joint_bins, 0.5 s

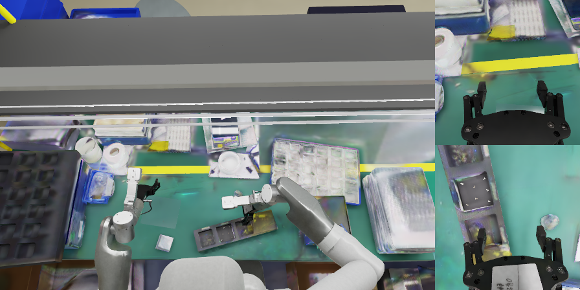R joints 27 49 -45 -110 -8 38 70, 340 -118 122, 3 42 -91, 100 3 5, 70. L joints 7 21 4 -124 -28 61 10, 459 232 201, 79 -10 -60, -14 -99 -2, 70. Camera 49 -35 1315, 44 -1 -90, -7 -100 -2

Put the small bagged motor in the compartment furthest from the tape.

196 100 60 179 100 56 151 228 128 128 128 128 128 128 128 255
